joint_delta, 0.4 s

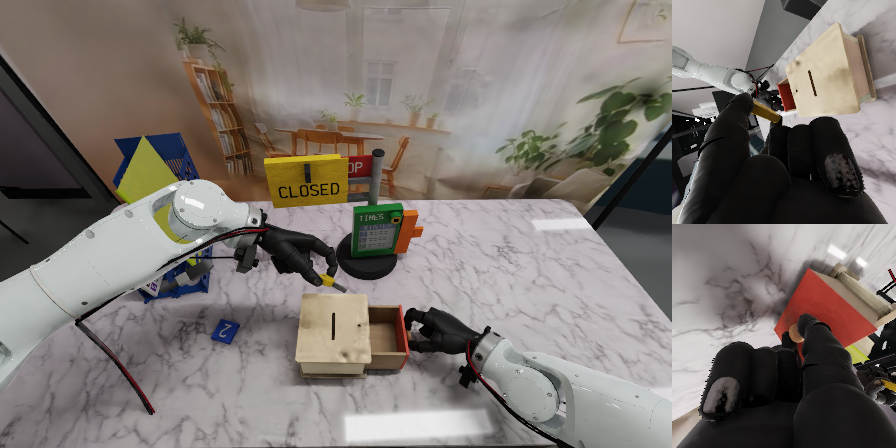R joints -75 -25 22 -95 -7 -14 -23, 352 -171 54, -3 94 -33, -98 3 17, 22, tips 20 -121 196, 20 -154 194, -3 -121 122, 12 -123 89, 27 -118 103. L joints 35 -46 -25 -91 -26 8 -51, 380 15 239, -67 -71 -21, 59 -33 -74, 41, tips -19 109 220, -23 160 202, -22 118 121, -8 119 114, 8 117 107. Camera 90 -12 704, 68 0 -73, 0 -100 0

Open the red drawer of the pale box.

R498515502516505473498478t500500500 L465501520424625487509459t500500500i500500500m500500500
